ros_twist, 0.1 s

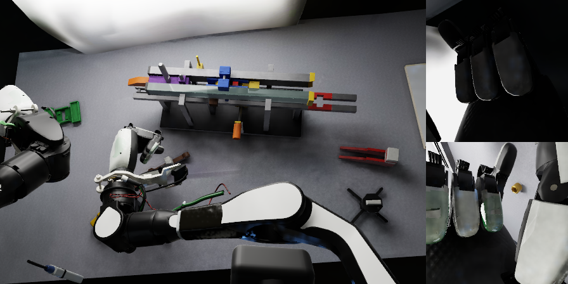R 329 235 67, 1 -4 -100, -86 -51 1, 28, tips 48 100 69, 50 48 74, 23 76 8, 36 74 -7, 49 74 -22. L 371 483 166, 51 -6 -86, 49 84 23, 29, tips 27 -107 64, 26 -52 66, 13 -81 2, 28 -79 -10, 44 -78 -23. Camera 142 22 852, 28 12 -95, 7 -99 -11

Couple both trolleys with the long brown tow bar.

right_twist: {linear: {x: 0.004, y: 0.001, z: -0.080}, angular: {x: 0.00, y: 0.00, z: 0.00}}
right_gripper: {position: 0.034}
right_thumb: {thumb_x: 0.000, thumb_y: 0.000, thumb_z: 0.000}
right_index: {index_x: 0.000, index_y: 0.000, index_z: 0.000}
right_middle: {middle_x: 0.000, middle_y: 0.000, middle_z: 0.000}
right_ring: {ring_x: 0.000, ring_y: 0.000, ring_z: 0.000}
right_little: {little_x: 0.000, little_y: 0.000, little_z: 0.000}
left_twist: {linear: {x: 0.000, y: 0.000, z: 0.000}, angular: {x: 0.00, y: 0.00, z: 0.00}}
left_gripper: {position: 0.035}
left_thumb: {thumb_x: 0.000, thumb_y: 0.000, thumb_z: 0.000}
left_index: {index_x: 0.000, index_y: 0.000, index_z: 0.000}
left_middle: {middle_x: 0.000, middle_y: 0.000, middle_z: 0.000}
left_ring: {ring_x: 0.000, ring_y: 0.000, ring_z: 0.000}
left_little: {little_x: 0.000, little_y: 0.000, little_z: 0.000}
